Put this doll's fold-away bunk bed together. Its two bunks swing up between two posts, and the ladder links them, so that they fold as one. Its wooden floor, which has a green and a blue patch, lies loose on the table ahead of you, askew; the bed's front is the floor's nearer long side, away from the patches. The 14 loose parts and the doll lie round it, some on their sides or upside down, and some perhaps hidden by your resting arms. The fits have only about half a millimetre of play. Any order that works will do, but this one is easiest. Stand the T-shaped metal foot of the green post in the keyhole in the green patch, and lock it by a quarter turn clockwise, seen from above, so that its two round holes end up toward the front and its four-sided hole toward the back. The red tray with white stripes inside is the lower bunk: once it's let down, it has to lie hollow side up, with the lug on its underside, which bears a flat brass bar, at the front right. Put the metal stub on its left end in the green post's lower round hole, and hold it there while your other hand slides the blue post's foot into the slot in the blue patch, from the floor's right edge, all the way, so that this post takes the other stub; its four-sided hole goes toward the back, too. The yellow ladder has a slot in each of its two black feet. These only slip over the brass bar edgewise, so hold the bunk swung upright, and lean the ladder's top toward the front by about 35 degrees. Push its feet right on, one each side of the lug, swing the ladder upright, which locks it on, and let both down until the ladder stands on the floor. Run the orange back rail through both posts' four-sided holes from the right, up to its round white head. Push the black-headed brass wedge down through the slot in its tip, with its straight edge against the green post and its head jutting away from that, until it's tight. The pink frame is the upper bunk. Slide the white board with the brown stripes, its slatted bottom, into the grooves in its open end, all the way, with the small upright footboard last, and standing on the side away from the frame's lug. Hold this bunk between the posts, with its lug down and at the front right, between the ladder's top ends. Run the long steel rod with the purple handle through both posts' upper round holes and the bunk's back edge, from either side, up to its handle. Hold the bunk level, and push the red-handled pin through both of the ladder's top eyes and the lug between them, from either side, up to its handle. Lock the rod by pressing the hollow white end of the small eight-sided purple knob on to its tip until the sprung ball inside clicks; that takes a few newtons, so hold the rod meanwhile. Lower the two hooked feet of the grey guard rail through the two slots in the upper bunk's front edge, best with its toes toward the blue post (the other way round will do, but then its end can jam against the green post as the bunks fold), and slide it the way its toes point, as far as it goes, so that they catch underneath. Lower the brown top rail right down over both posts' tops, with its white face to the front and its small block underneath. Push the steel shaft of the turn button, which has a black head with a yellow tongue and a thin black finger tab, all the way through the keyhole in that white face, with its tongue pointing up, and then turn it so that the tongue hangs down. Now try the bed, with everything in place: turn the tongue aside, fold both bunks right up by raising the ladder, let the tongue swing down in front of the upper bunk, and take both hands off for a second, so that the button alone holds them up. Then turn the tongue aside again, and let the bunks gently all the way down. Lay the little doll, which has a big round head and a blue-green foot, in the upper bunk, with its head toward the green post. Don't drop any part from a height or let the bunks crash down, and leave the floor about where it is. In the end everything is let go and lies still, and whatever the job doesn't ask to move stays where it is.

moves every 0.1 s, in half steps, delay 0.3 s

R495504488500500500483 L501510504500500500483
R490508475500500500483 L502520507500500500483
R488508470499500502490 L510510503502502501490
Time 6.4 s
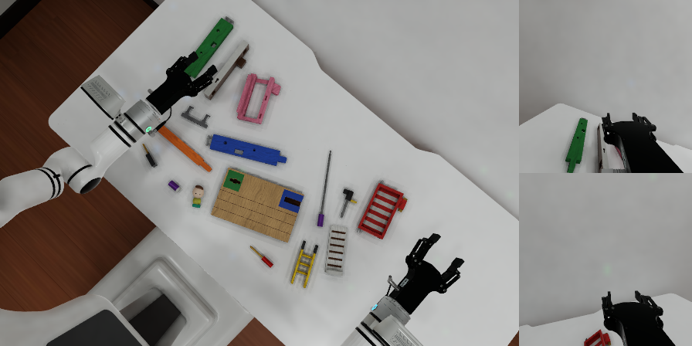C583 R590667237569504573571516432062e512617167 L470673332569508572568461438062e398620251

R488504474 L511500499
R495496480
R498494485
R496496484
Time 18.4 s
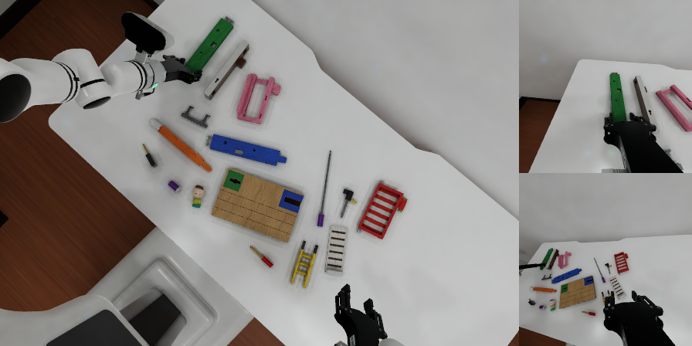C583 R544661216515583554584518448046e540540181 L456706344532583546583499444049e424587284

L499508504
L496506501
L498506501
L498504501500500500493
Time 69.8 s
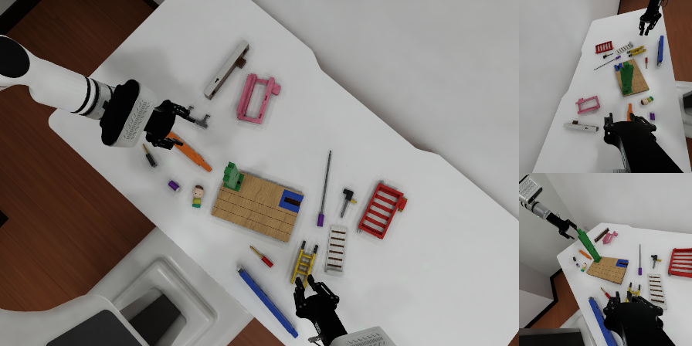C583 R524687219469569565594532511023e533593130 L462672293549587500453526416049e393553295

R552510543488522474500
R556506553490520468500
R558500561490518466500
R553500566490518468500e499476649
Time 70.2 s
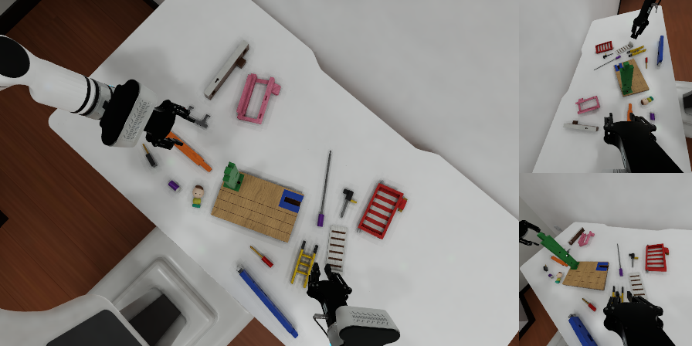C583 R534692225492578562597522486023e539587139 L462672293549587500453526416049e393553295

R545506564489518472500e476496634
R539518554488518476500
R539516554488516474500
R521512539492510483500
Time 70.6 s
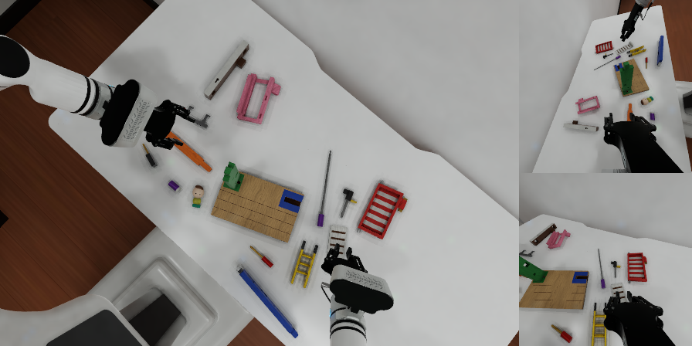C583 R547694235519582554595498470023e544579168 L462672293549587500453526416049e393553295

R512514530494506490500
R523518521494506490500
R518514524496506491500
R512514518498504493500
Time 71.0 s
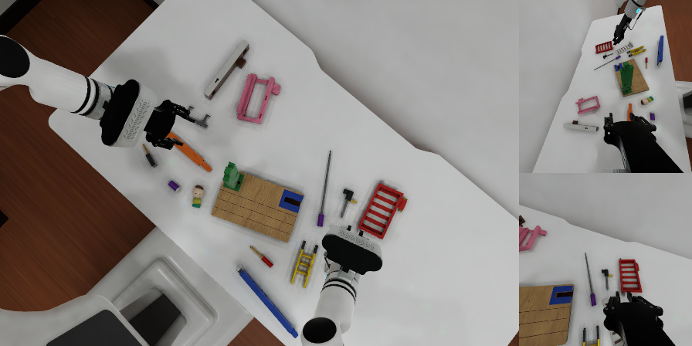C583 R555697243537581545590481461023e536581187 L462672293549587500453526416049e393553295

R507510512499502496500
R505510505
R505512505
R507514504
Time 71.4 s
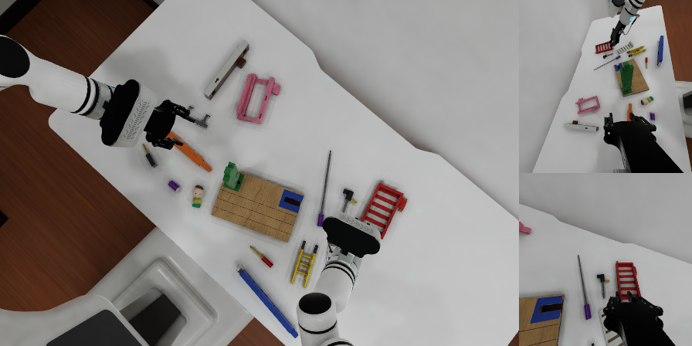C583 R559700247543580542587475458023e530584193 L462672293549587500453526416049e393553295

R506514502
R506514502
R504512499
R501506496
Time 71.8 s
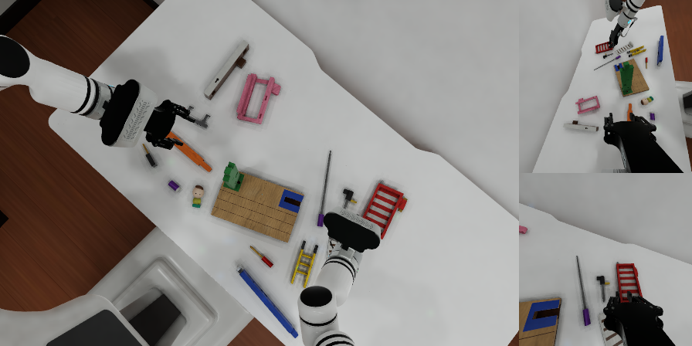C583 R560702249544580542587474457023e528587194 L462672293549587500453526416049e393553295

R501502496
hold
hold
hold
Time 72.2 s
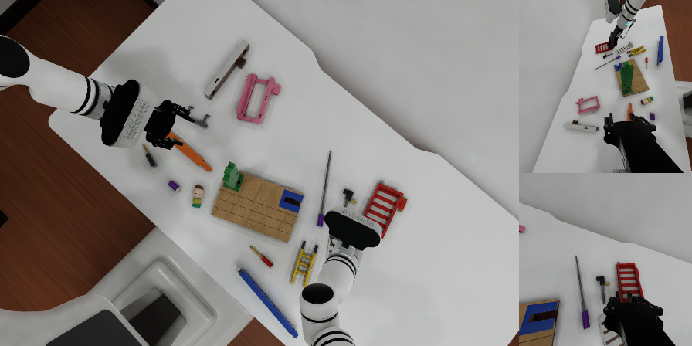C583 R561703250544580541587474457023e527588194 L462672293549587500453526416049e393553295

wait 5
R501510502498502501500
R505520505
R499512510
R498512506500500500493
R504514507500500500493
R505514505
R503512505
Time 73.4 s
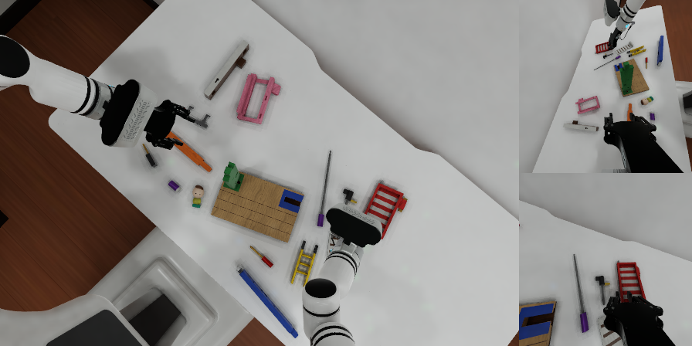C583 R562706250544580540587474457022e525590194 L462672293549587500453526416049e393553295

R504512507
R503508505
R499506504
R499504502500500500493
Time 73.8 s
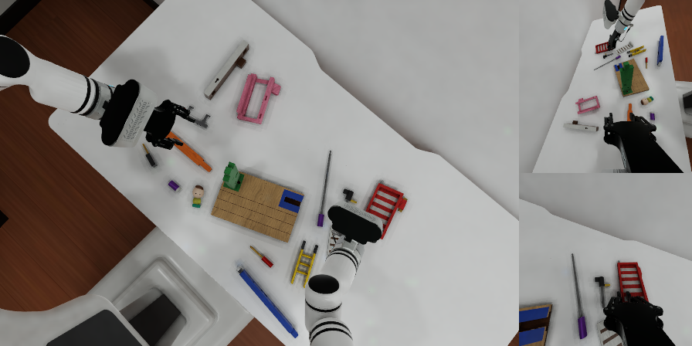C583 R563708251544580540587474457017e523593194 L462672293549587500453526416049e393553295

R499504502500500500493
R499504502500500500487
R499502502502500501491
hold
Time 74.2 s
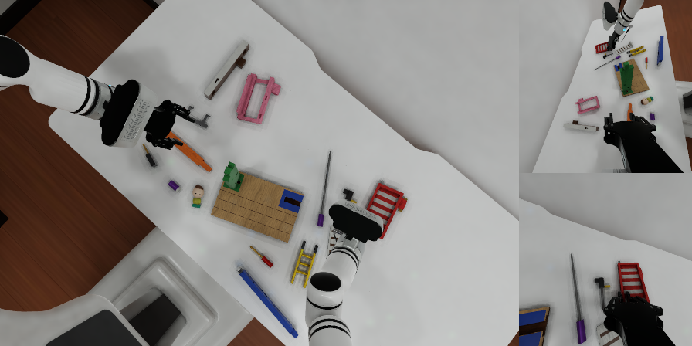C583 R564709252544580540586474457012e522595194 L462672293549587500453526416049e393553295

hold
hold
hold
hold
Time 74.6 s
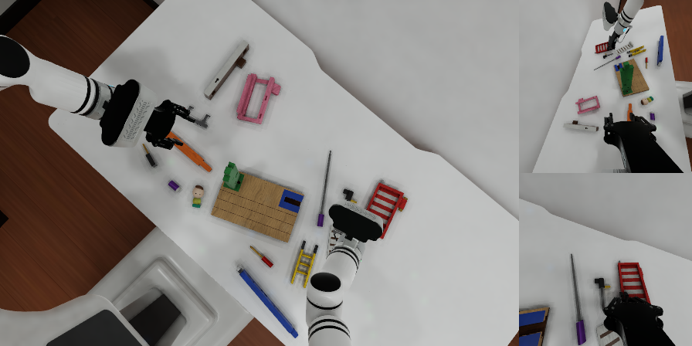C583 R564710252544580540587474457006e522595194 L462672293549587500453526416049e393553295

hold
R498478499 L503500490497492497500
R498456499 L503498482491484494500
R496432507503508503496 L499498473488480491500
R490424508504516507495 L497500472488476491500
R490448508504510507495 L495502482491482495500
R485462508506516510495 L496502478489484495500
